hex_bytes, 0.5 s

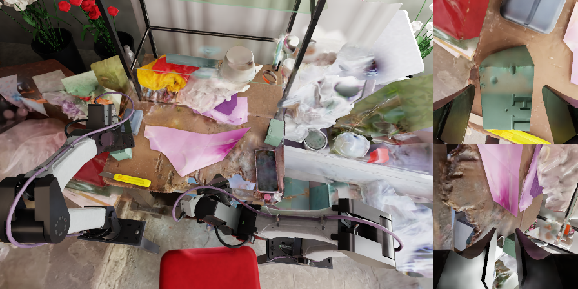R 19 752 270, -35 51 79, -6 -85 52, 23. L -344 797 420, -13 83 54, 97 1 22, 85. Camera 864, 2 88 47, 100 -2 0

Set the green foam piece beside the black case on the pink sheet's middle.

800800800800800800BA47FE7F87FF800800800024
